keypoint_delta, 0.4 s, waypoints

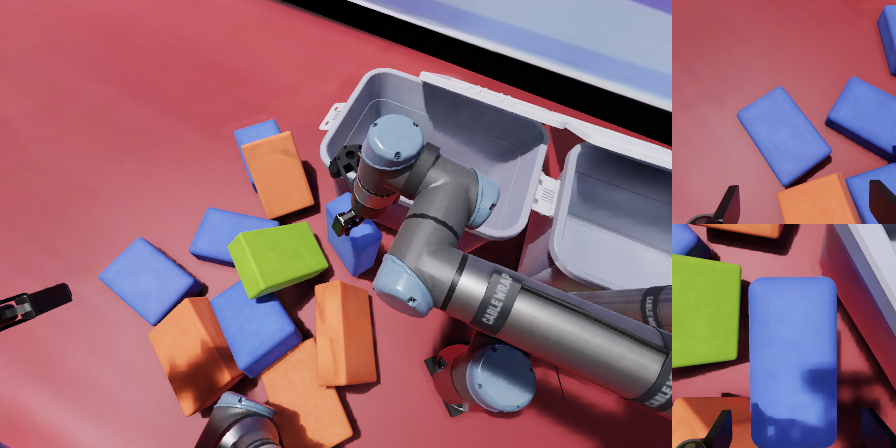R 58 641 305, -6 99 9, 85 0 53, 88. L -434 462 93, -19 87 46, 93 1 37, 88. Camera 904, 0 91 43, 100 0 0

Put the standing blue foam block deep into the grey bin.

R496570506500500501500500501
